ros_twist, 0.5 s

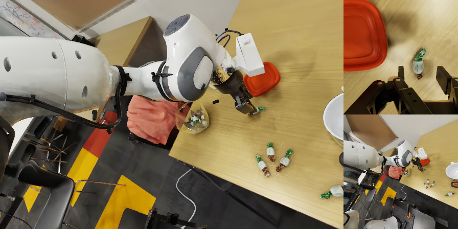R 579 -186 48, 0 0 -100, -92 -38 0, 50. Camera 229 -514 604, 37 71 -60, 26 -70 -67

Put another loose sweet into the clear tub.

twist: {linear: {x: -0.002, y: 0.005, z: -0.044}, angular: {x: -0.01, y: 0.00, z: 0.13}}
gripper: {position: 0.050}
